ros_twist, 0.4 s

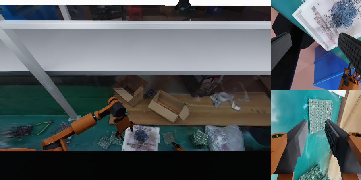R 308 -286 58, 69 14 -71, 70 13 71, 28. L 338 49 198, -20 -18 -96, 67 -74 0, 71. Base. Camera 56 1 1055, 61 0 -79, 0 -100 0

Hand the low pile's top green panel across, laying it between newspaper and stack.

right_twist: {linear: {x: -0.009, y: -0.002, z: 0.016}, angular: {x: 0.00, y: 0.00, z: 0.00}}
right_gripper: {position: 0.029}
left_twist: {linear: {x: 0.000, y: 0.000, z: 0.000}, angular: {x: 0.00, y: 0.00, z: 0.00}}
left_gripper: {position: 0.073}
cmd_vel: {linear: {x: 0.000, y: 0.000}, angular: {z: 0.000}}
